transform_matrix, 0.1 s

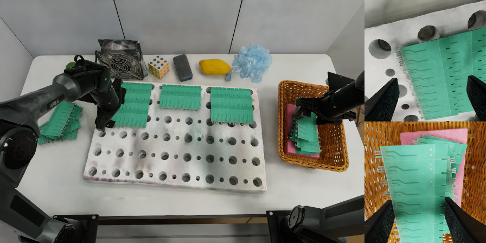R 300 -388 106, 14 15 -98, -22 -96 -17, 60. L 343 204 80, 9 2 -100, 96 -26 9, 80. Camera -17 2 730, 45 -1 -89, -2 -100 0
right matrix: 0.965 -0.224 0.138 0.300 -0.243 -0.959 0.146 -0.388 0.099 -0.174 -0.980 0.106; gripper: 0.060
left matrix: 0.254 0.963 0.095 0.343 0.966 -0.257 0.023 0.204 0.046 0.086 -0.995 0.080; gripper: 0.080

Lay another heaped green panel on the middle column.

right matrix: 0.993 0.081 0.091 0.312 0.070 -0.991 0.115 -0.326 0.100 -0.108 -0.989 0.132; gripper: 0.055
left matrix: 0.569 0.820 0.058 0.346 0.821 -0.571 0.015 0.249 0.045 0.039 -0.998 0.094
